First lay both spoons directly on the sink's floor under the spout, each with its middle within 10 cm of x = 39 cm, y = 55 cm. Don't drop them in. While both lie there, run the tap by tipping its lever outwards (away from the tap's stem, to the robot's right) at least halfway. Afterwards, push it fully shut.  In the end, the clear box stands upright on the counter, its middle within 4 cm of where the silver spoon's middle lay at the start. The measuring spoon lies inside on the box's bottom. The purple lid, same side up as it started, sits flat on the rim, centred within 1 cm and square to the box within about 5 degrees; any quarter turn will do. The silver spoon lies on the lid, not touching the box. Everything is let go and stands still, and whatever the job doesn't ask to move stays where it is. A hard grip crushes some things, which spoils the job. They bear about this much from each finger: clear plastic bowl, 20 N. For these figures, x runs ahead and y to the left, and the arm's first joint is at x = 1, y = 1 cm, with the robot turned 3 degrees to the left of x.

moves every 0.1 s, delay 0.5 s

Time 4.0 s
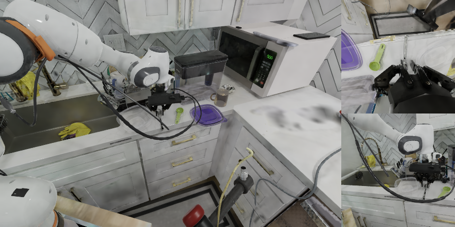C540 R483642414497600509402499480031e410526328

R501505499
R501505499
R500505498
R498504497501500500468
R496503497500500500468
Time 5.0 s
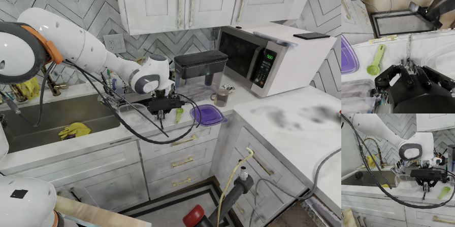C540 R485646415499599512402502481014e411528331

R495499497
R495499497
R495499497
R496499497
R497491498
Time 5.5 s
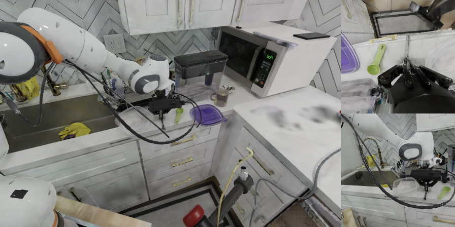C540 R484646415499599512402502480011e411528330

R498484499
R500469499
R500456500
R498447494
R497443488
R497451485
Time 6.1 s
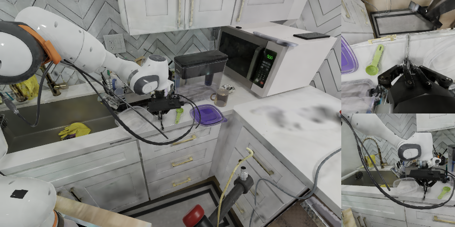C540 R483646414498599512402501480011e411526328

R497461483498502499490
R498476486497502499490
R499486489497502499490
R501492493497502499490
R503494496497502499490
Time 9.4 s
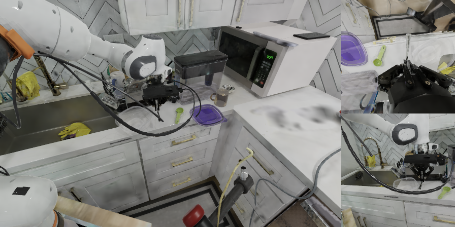C540 R479626408499600509402501480011e409519312

R399491461506502502490
R401492461506502501490
R402494464506503501490
R403496466505503500490
R404499470504503500490
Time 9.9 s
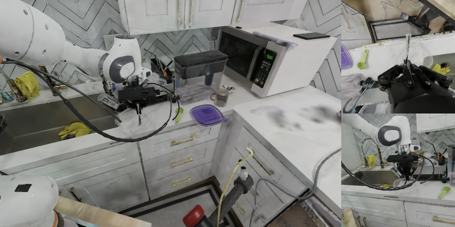C540 R449625398500600506401501484011e407515292

R406501474504503500490
R406504479503503500490
R406505483503504501490
R405507490503504502490
R406509495503504503490
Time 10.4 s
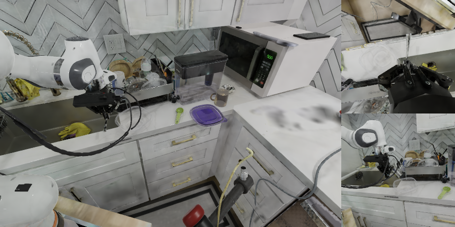C540 R417623388500600508401501486010e406515274

R407512501502504503490
R408515506501504503490
R408517512500504502490
R406517517499504502490
R405520520499504502490
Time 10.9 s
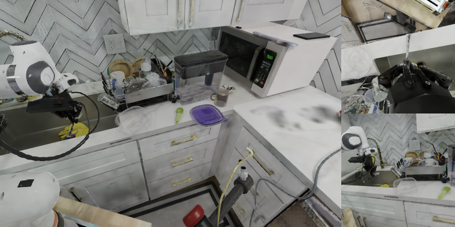C540 R379624383502599510401503489010e402516270

R404523521498505503490
R406532521498505503490
R409538522498504502490
R415549522499503501490
R419557522499503501490
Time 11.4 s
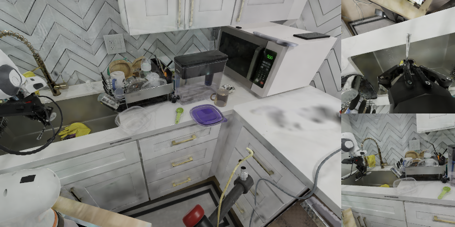C540 R347629385502599512400503492010e396515283

R426567521499502501490
R431574521498502502490
R438581520
R444585519
R452588523
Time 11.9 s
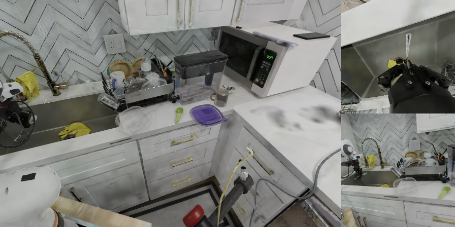C540 R319640390502599511400502495010e385518304

R456589526
R462584533
R466580539
R472567538
R477556535
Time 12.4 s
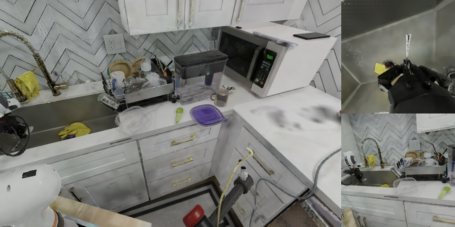C540 R299668395501600509400502496010e370532329

R482543526
R486534518
R489524510
R491517505
R493509503
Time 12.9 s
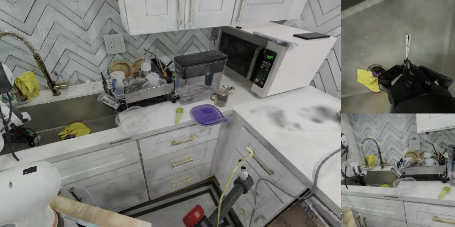C540 R290695405501600508400502497010e358552344

R495504502
R496502501
R497501500
R497501500
R498502499
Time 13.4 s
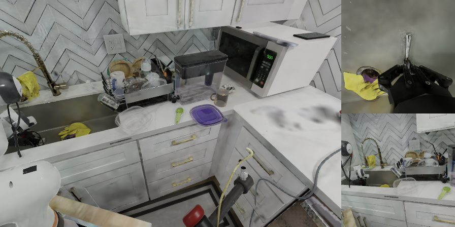C540 R287704409501600508400501498010e354562348

R498502499
R499502499
hold
hold
hold
hold
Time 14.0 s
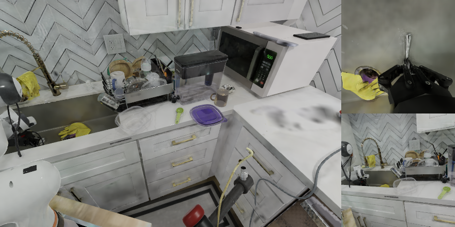C540 R286705410501600510400501497010e353563348

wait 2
R500499499500500500523
R500499499500500500523
R500498499500500500523
R500498499500500500514
R500498499
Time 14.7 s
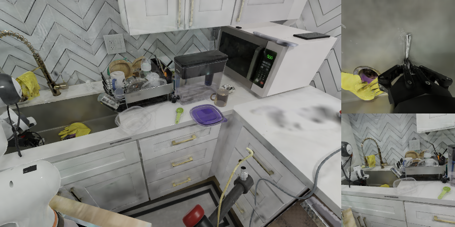C540 R286705410501600510400501497010e353563348

R501497499
R502488494
R504479489
R508462480
R513447471
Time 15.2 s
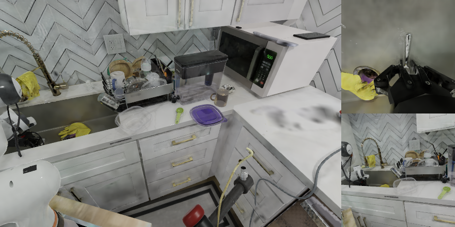C540 R286705410500599510400501497033e353562347

R520429464
R527415458
R537407460
R546403462498502498500
R555405466497501498500
R561408469497501498500
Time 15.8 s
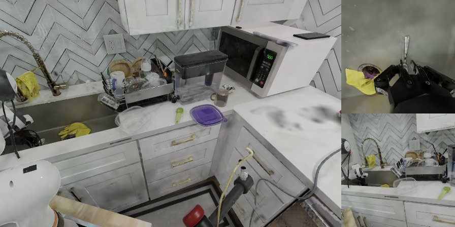C540 R287692406499599512400500495033e358551341

R569415470498500498500
R574421470
R581431469499501498500
R586439469
R592451469499503499500
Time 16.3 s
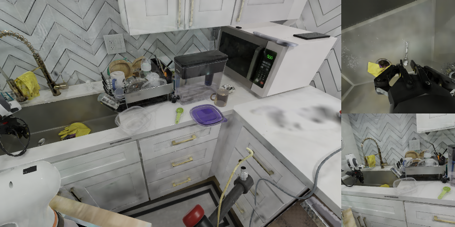C540 R297662399499599511400499497033e369531326

R596459470499503499500
R598469470500504499500
R599476471500504500500
R598480471500503500500
R597482472500503500500
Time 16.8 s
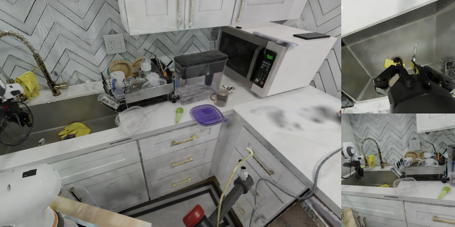C540 R324637393500599511400501498033e386517303

R596482476500503500500
R596483480501503500500
R598484486501503499500
R599486490501503499500
R598488496501503498500
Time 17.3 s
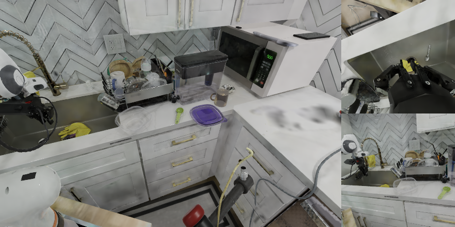C540 R360629387502599511400501503033e400514281

R598490501501503498500
R597493507500503498500
R597494513500503498500
R598495523500503497500
R600497531499503496500
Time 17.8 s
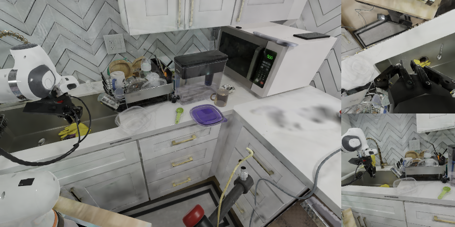C540 R396625384500599512400499508033e406517267

R601500537499502496500
R602503540498503496500
R602504542498503496500
R602505543498503497500
R602505544498503497505
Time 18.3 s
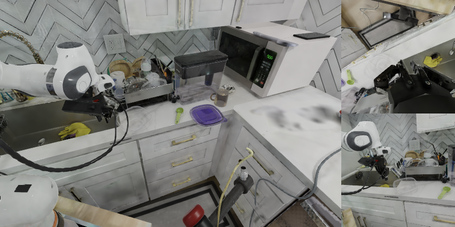C540 R429624386499599514401497513033e407517269

R602505545498503497505
R602505545498503496505
R601506544497502496500
R591507539496501497500
R582507536496501498500
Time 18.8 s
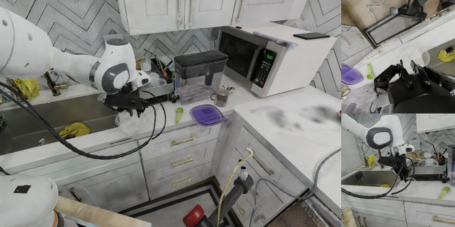C540 R466625398500599516402497518036e410516294

R565507531496500499500
R550506527496500500500
R531504521497499501500
R516503516
R507502512
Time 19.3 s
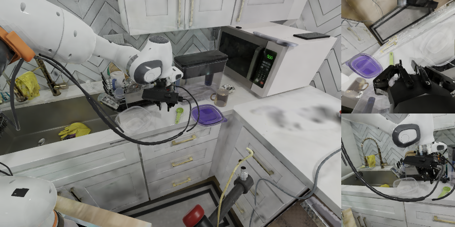C540 R498626410504599516403501522038e413523320

R502501509
R500500508
R500500507
R501501505
R501501503
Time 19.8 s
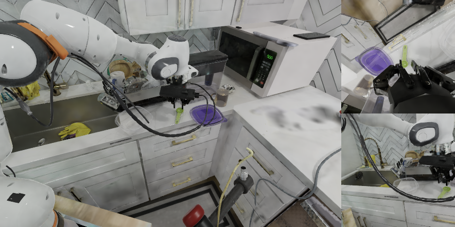C540 R508627414506599514403502523038e416529331

R501502502
hold
hold
hold
hold
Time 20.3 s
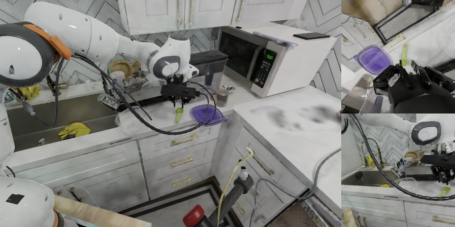C540 R509627416504599514402501522038e417530332

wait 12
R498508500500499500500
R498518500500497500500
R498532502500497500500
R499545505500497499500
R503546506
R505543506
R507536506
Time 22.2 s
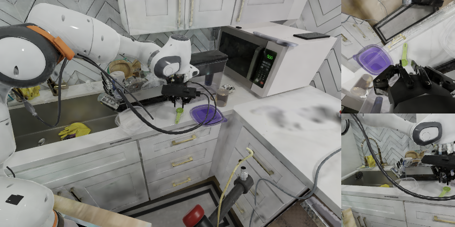C540 R508628416503599514402500521038e418532334

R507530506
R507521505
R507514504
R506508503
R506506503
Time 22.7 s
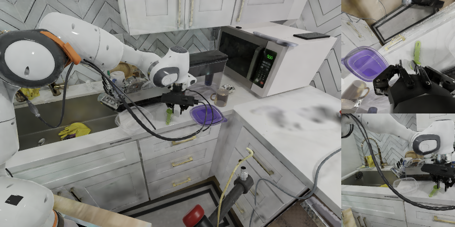C540 R506641417502599513402500519038e418534337

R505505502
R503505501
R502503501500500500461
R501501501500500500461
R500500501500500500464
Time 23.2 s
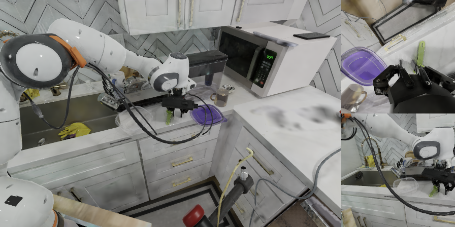C540 R508645418503599513402501519038e419537339

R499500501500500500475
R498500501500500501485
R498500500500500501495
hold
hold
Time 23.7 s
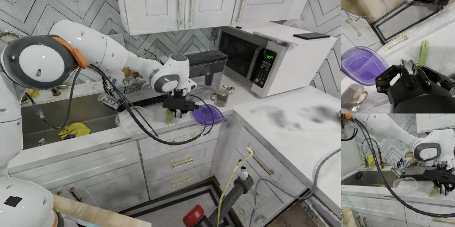C540 R509646418504599514402501519009e420537340

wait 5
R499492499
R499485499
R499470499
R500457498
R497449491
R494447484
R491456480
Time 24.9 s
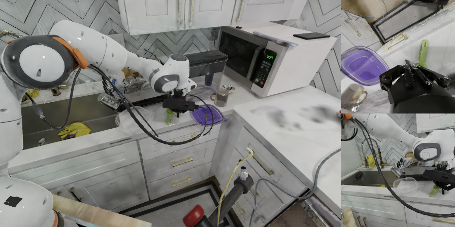C540 R508646418503599514402501518000e420536339

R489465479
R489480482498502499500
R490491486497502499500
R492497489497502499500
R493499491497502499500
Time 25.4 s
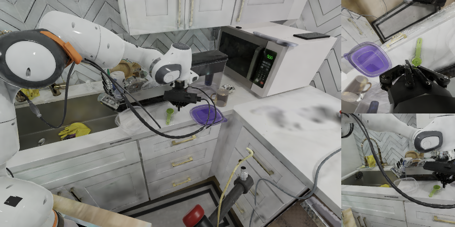C540 R509630417502599516401500517000e419533335

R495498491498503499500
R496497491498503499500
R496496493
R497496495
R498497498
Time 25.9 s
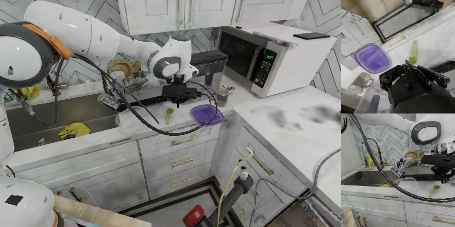C540 R507627415502599515401499516000e417529331

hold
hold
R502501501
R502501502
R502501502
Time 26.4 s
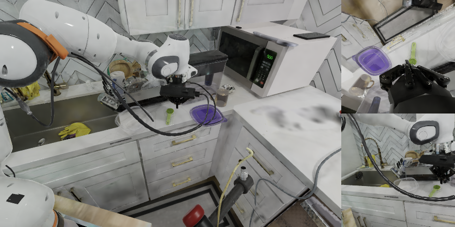C540 R506626413503599514402500519000e416529330

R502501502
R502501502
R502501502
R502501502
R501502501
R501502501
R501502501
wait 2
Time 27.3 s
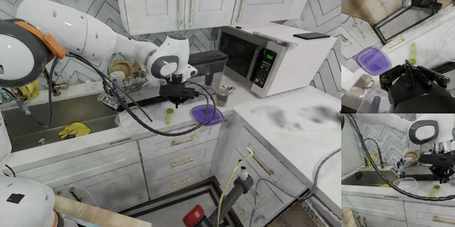C540 R506626413503599514402500519000e416528329

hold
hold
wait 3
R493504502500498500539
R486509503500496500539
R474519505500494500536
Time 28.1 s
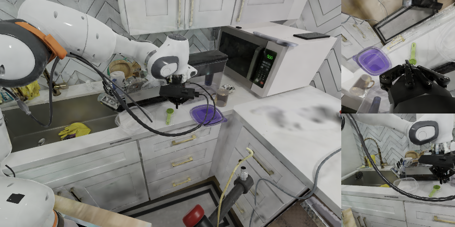C540 R506626413503599514402501519000e416528330

R464527504500491500526
R468535503500492500516
R476538501500494500506
R487533499501497500500
R495528499
R498523500
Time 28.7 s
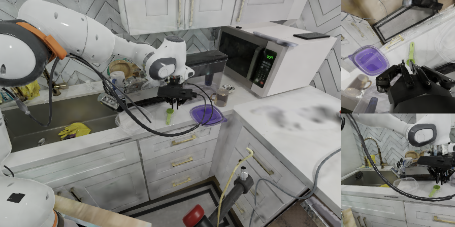C540 R501630415503599514401501515032e415529330

R499520501
R500514501
R500508500
R500504500
hold
